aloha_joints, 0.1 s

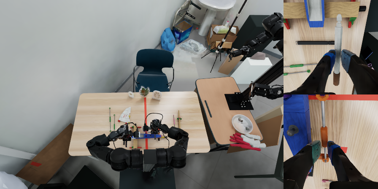R joints 44 24 -76 76 39 35 -69, 254 -81 50, -3 1 -100, 100 -2 -3, 8. L joints -45 -55 73 117 -54 -32 77, 187 131 140, -3 -9 -100, -100 4 3, 9. Camera -97 46 1329, 49 -3 -87, -4 -100 1
[-0.779, -0.967, 1.275, 2.036, -0.936, -0.563, 1.338, 0.10, 0.762, 0.425, -1.320, 1.327, 0.672, 0.616, -1.202, 0.09]

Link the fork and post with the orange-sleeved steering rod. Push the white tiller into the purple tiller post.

[-0.779, -0.967, 1.275, 2.036, -0.936, -0.563, 1.338, 0.00, 0.763, 0.424, -1.323, 1.332, 0.667, 0.612, -1.200, 0.00]
